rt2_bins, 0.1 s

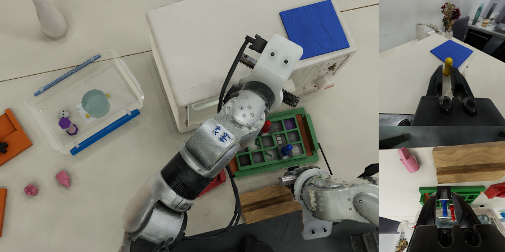R 214 -199 48, 35 -1 -94, 3 100 0, 25. L 386 -192 208, 66 -64 -40, -70 -72 1, 10. Camera 142 16 819, 25 -5 -97, -21 -98 0

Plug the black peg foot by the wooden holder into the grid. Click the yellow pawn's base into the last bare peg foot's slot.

0 128 129 133 138 131 121 255 128 128 128 128 128 128 255
